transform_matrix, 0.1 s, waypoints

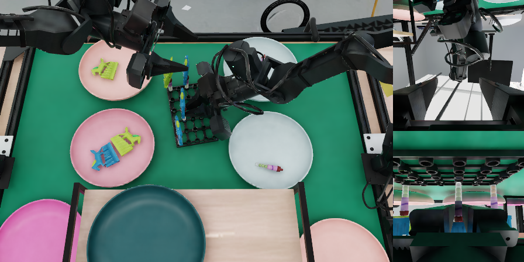R 129 6 50, -17 88 -45, -98 -19 1, 10. L 160 -1 239, -26 -95 -18, 97 -26 0, 67. Camera -220 -14 749, 39 -1 -92, -1 -100 0
right matrix: 0.077 -0.983 -0.169 0.129 -0.441 -0.186 0.878 0.006 -0.894 0.007 -0.447 0.050; gripper: 0.010
left matrix: 0.051 0.965 -0.257 0.160 0.170 -0.262 -0.950 -0.001 -0.984 0.005 -0.178 0.239; gripper: 0.067

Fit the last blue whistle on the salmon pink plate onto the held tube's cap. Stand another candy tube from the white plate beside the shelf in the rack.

right matrix: 0.074 -0.983 -0.170 0.127 -0.438 -0.185 0.880 0.002 -0.896 0.009 -0.444 0.047; gripper: 0.000
left matrix: 0.050 0.965 -0.258 0.160 0.162 -0.263 -0.951 -0.001 -0.986 0.006 -0.169 0.239; gripper: 0.068
